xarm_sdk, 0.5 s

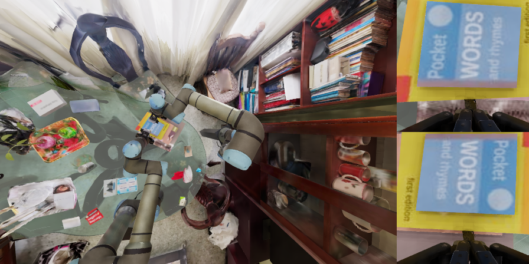R 490 -36 79, -7 15 -99, 91 41 0, 0. L 418 120 78, 7 -14 -99, -91 -42 0, 0. Camera 367 -52 996, -17 -16 -97, -59 -77 23
right.set_servo_cartesian([489.6, -35.7, 79.0, -179.8, -9.8, 114.3])
right.set_gripper_position(0)
left.set_servo_cartesian([417.5, 120.2, 78.1, -180.0, -9.2, -65.0])
left.set_gripper_position(0)

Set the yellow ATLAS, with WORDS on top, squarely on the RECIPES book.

right.set_servo_cartesian([467.1, -42.8, 80.4, -179.9, -10.4, 114.6])
right.set_gripper_position(3)
left.set_servo_cartesian([398.0, 104.9, 81.2, -179.8, -10.0, -65.1])
left.set_gripper_position(3)
